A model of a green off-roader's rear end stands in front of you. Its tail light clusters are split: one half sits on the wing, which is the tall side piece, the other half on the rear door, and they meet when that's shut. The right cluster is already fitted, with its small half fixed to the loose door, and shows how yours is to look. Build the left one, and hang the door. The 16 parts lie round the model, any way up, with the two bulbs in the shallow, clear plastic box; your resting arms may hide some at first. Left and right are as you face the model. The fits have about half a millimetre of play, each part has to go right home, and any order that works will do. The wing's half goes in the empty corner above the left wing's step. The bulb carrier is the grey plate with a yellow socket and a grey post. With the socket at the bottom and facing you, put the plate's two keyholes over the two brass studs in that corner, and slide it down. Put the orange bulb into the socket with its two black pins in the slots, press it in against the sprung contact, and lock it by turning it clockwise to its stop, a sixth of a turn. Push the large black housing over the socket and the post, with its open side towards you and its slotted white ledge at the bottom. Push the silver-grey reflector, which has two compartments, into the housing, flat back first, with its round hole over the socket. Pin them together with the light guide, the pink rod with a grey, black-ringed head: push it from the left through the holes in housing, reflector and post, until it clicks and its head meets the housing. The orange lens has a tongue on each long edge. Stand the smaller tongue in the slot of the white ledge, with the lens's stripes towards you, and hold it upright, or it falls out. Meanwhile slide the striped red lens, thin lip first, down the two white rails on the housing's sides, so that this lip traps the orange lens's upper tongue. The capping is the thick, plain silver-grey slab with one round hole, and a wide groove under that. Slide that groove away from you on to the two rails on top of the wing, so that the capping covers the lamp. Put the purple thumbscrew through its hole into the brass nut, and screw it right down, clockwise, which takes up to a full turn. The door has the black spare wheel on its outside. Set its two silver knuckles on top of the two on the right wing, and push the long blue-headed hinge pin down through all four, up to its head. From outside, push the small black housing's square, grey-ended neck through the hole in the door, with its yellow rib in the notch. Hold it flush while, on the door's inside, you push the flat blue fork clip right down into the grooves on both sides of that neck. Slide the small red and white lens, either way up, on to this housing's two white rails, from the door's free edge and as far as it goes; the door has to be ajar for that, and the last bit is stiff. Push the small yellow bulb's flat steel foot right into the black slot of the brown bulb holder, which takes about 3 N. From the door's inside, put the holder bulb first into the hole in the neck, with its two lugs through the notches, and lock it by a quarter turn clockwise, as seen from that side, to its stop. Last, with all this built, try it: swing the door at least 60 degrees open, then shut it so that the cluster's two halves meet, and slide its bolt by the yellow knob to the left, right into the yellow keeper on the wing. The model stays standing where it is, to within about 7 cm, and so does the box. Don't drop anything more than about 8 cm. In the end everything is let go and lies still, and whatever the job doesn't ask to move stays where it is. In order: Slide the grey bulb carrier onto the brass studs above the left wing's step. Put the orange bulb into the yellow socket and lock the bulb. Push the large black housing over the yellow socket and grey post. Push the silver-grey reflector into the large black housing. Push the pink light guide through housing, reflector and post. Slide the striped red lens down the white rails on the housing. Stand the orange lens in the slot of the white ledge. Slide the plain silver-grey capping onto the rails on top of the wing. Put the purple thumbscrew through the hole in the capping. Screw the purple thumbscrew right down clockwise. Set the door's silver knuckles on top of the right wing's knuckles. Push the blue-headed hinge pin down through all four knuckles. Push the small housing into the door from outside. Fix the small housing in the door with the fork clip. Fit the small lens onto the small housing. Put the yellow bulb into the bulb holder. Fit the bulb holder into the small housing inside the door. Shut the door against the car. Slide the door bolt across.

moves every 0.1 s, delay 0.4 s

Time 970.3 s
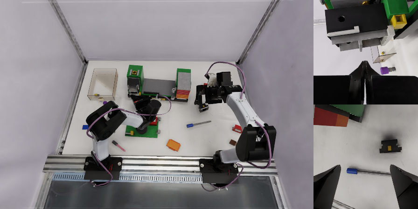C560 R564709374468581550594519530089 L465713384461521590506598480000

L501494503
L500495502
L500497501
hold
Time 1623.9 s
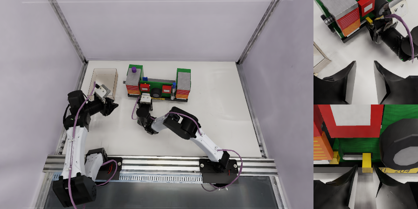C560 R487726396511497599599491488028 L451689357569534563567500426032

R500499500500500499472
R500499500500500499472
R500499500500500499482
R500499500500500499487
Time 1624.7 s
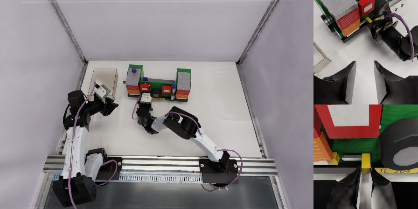C560 R487726397511497599599492488014 L451689357569534563567500426032

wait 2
R498500499
R495501499500499501490
R493501499
R492500499
R491500500
R491500499
R491499499500500502490
R491498500
R492496500501500504490
R491495500501499505490
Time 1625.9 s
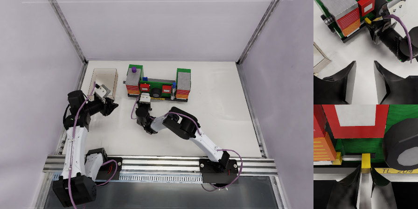C560 R486726397511497599599492489014 L451689357569534563567500426032

R491494500502499507490
R491493500502499507490
R490492500502499508490
R490492500503499509490
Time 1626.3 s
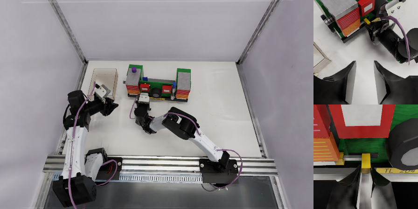C560 R484726397512497599599492488014 L451689357569534563567500426032

R490491500503498510490
R491490500503499510490
R492490500503499509490
R491490500503499509490
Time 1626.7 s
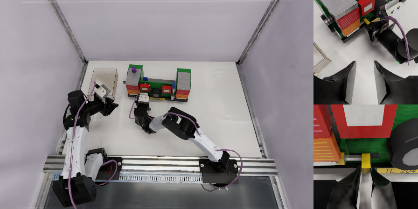C560 R484726397512497599599492488014 L451689357569534563567500426032

R490490500503499509490
R490491500503499509490
R491491500502499509490
R493491500502499509490
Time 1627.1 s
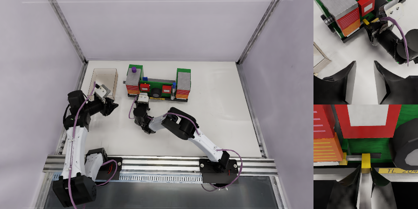C560 R483726397512497599599492488014 L451689357569534563567500426032

R493491500502499509490
R494491500503499509490
R494491500503499509490
R494491500503499509490
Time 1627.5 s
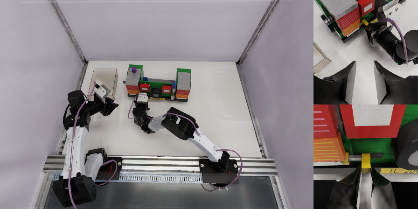C560 R482726397512497599599493488014 L451689357569534563567500426032

R494491500502499509490
R494491500502499508490
R495491500502499508490
R495492501502499507490
R496492501502499506490
R496493501502499505490
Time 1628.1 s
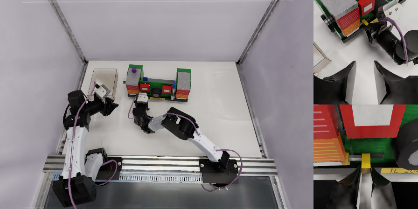C560 R482726397512497599599494488014 L451689357569534563567500426032

R496493501502498504490
R496493501502498503490
R496493501502498503490
R496493501502498503490
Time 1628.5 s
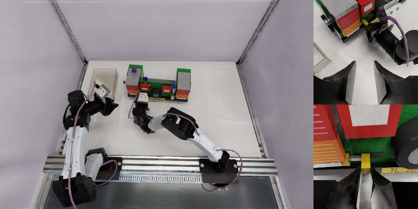C560 R482726397513497599599497487014 L451689357569534563567500426032

R496494501501498502490
R497494501501499502490
R496494501
R496494500
R497494501
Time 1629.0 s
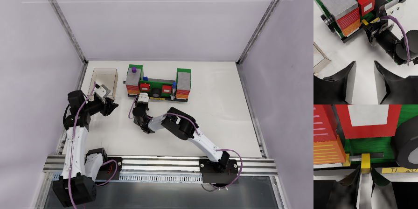C560 R482726397513497599599498487014 L451689357569534563567500426032

R497495501
R497494501
R497494501
R497494501
R497495501
R498497501500499499490
R498499500500499496490
R499501500499499495490
R499502500499499493490
R500502500499499493490
R499502500499499493490
R499502500499499493519
R499502500499499493519
R500502500499499493518
R506510498497501488500
R507512498496501487500
R507512498496501488500
R506512498496501489500
R507510492497501490500
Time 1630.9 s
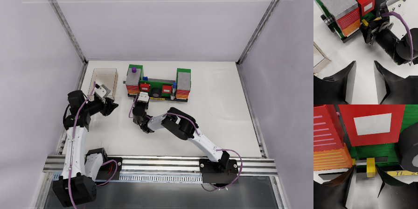C560 R480723398512495599599504489033 L451689357569534563567500426032

R507507485497501492500
R505509474497502494500
R503511464497502495500
R507500459498502497500
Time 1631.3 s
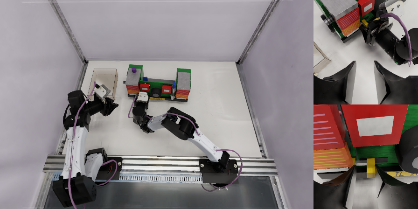C560 R480723398510495599599499489033 L451689357569534563567500426032

R511488457498501499500
R523473459498501500500
R535461465499502502500
R548459469498503502500
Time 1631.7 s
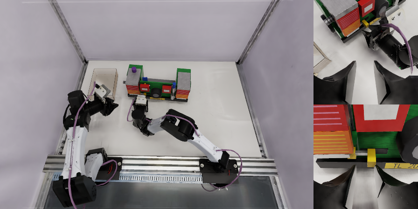C560 R479727392508497600599493492033 L451689357569534563567500426032

R554465470497502500500
R555476472495500498500
R552485473494498497500
R544493478494498496500
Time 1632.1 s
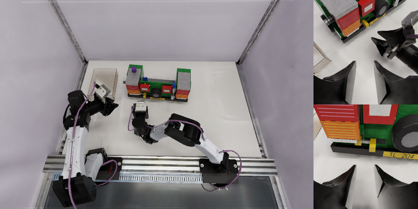C560 R480719379499498600600492501033 L451689357569534563567500426032

R540501482493496495500
R536506486492496494500
R534511488492496493500
R531511490493497494500
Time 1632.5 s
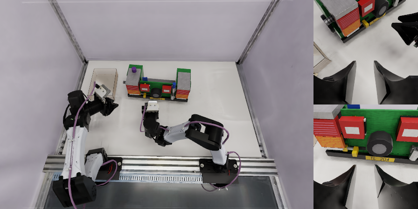C560 R493705371496499600600496504033 L451689357569534563567500426032

R527514494494500495500
R527517496493501494500
R526517497493501494500
R527517496493501494500
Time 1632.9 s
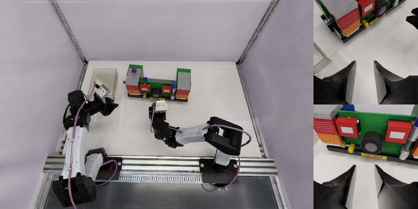C560 R500700366485504599599496515033 L451689357569534563567500426032

R527515497494501495500
R526516497494501495500
R526517497493501495500
R524518498494503495500
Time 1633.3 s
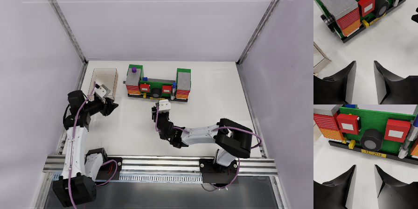C560 R502700364480508598598496520033 L451689357569534563567500426032

R521517499495504495500
R519519499496505495500
R519520500497506494500
R519518501497506495500
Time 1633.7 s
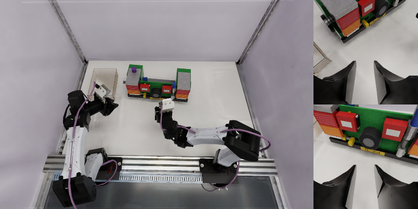C560 R505700363476510597597496525033 L451689357569534563567500426032

R519517501498507496500
R518515501498506496500
R514508502499506498500
R509502502500505499500
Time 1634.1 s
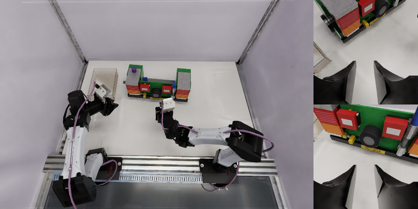C560 R505700363474512596596496526033 L451689357569534563567500426032

R505498502501503500500
R502497501
R500497500
R499498500
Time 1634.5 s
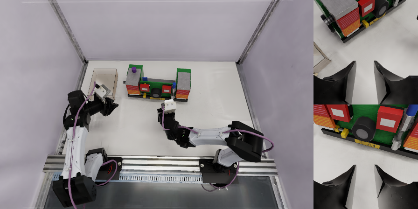C560 R509705363479516596597493522033 L451689357569534563567500426032

R499498500
R498498500
R498498500
R498498500
